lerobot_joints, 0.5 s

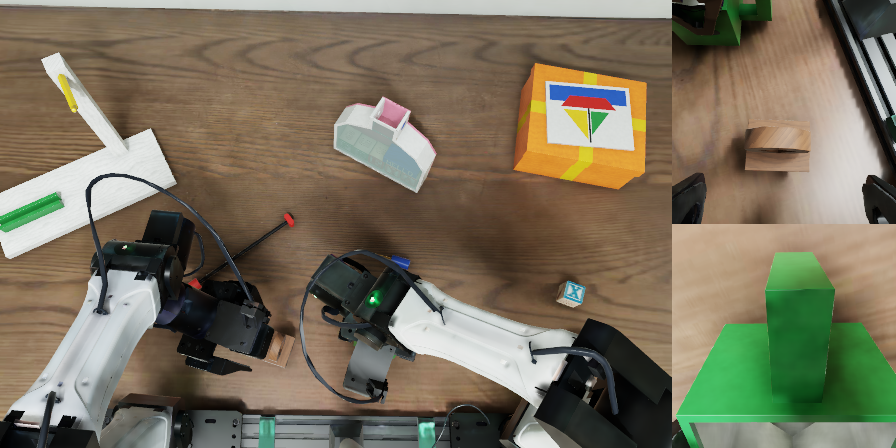R joints 55 93 50 -48 4 -108, 151 -50 39, 5 -6 -100, 29 96 -4, 66. L joints -5 73 37 -65 39 106, 129 133 97, -20 -61 -77, -96 29 1, 75. Camera 27 30 892, 33 -1 -95, 1 -100 2
{"right_j1.pos": 55.4, "right_j2.pos": 92.7, "right_j3.pos": 49.8, "right_j4.pos": -47.6, "right_j5.pos": 3.9, "right_j6.pos": -107.6, "right_grip.pos": 68, "left_j1.pos": -4.7, "left_j2.pos": 72.9, "left_j3.pos": 37.3, "left_j4.pos": -65.4, "left_j5.pos": 39.3, "left_j6.pos": 106.4, "left_grip.pos": 77}

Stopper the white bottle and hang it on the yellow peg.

{"right_j1.pos": 48.5, "right_j2.pos": 84.6, "right_j3.pos": 70.2, "right_j4.pos": -68.0, "right_j5.pos": 0.1, "right_j6.pos": -100.2, "right_grip.pos": 26, "left_j1.pos": -4.7, "left_j2.pos": 72.9, "left_j3.pos": 37.3, "left_j4.pos": -65.4, "left_j5.pos": 39.3, "left_j6.pos": 106.4, "left_grip.pos": 78}
